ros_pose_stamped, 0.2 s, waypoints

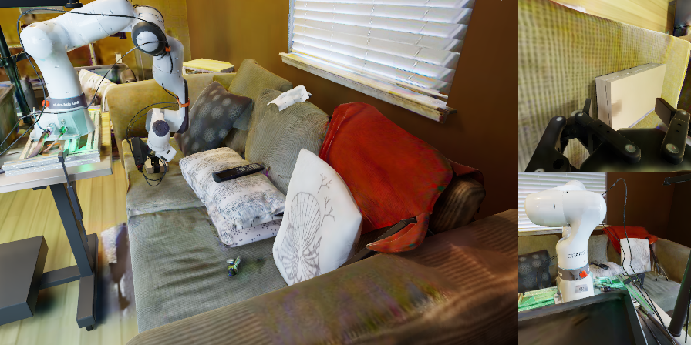R 263 154 -333, -13 64 -76, 2 77 64, 88. Camera 194 -1394 424, 33 81 -48, 92 -38 0
pose: {position: {x: 0.2625, y: 0.1537, z: -0.3325}, orientation: {x: 0.012, y: -0.938, z: -0.339, w: 0.065}}
gripper: {position: 0.0879}

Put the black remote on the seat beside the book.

pose: {position: {x: 0.2662, y: 0.1433, z: -0.2855}, orientation: {x: 0.011, y: -0.940, z: -0.333, w: 0.068}}
gripper: {position: 0.0884}
